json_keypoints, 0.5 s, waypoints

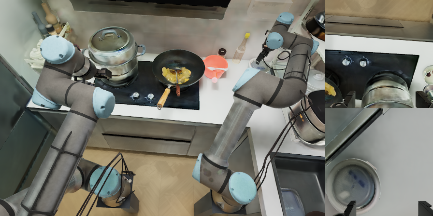R 801 -565 178, 10 -6 -99, -72 68 -11, 88. L 373 343 424, 47 1 -88, -2 100 -1, 87. Camera -162 49 1031, 55 1 -84, 4 -100 1
{"right": {"points": [789.6, -557.9, 297.3, 840.2, -601.5, 184.0, 762.6, -528.0, 172.2]}, "left": {"points": [316.1, 342.1, 529.8, 371.8, 396.5, 423.8, 374.1, 289.1, 424.5]}}

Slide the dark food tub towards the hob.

{"right": {"points": [811.9, -556.8, 260.1, 861.3, -599.8, 146.0, 780.0, -530.1, 135.3]}}
